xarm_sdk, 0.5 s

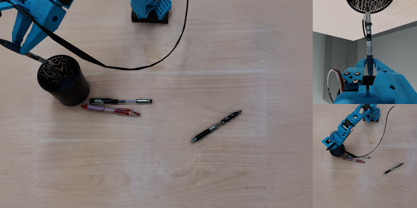R 247 -195 209, 71 -52 -47, 60 80 2, 11. Camera 466 47 538, -36 -3 -93, -6 100 0
arm.set_servo_cartesian([247.3, -195.3, 209.1, 177.1, 61.6, 140.4])
arm.set_gripper_position(84)

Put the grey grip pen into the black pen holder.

arm.set_servo_cartesian([244.8, -192.5, 162.8, 176.8, 62.5, 140.1])
arm.set_gripper_position(0)
